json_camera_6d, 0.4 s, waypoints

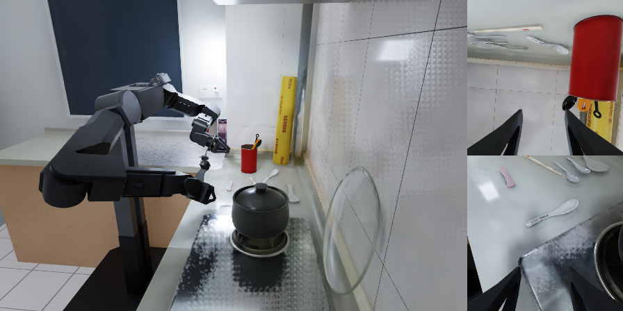R -93 149 1041, 44 40 80, 82 19 -54, 49. L -31 -29 1433, 91 41 6, 5 -26 96, 45. Camera 614, 0 -94 -34
{"right": {"position": [-0.093, 0.149, 1.041], "rotation": [0.371, -0.898, 0.237, 0.816, 0.194, -0.544], "gripper": 0.049}, "left": {"position": [-0.031, -0.029, 1.433], "rotation": [-0.415, 0.873, 0.258, 0.052, -0.261, 0.964], "gripper": 0.045}}

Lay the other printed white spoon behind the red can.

{"right": {"position": [-0.093, 0.149, 1.040], "rotation": [0.371, -0.898, 0.237, 0.816, 0.194, -0.544], "gripper": 0.050}, "left": {"position": [-0.030, 0.060, 1.308], "rotation": [-0.722, 0.639, 0.265, 0.179, -0.197, 0.964], "gripper": 0.045}}
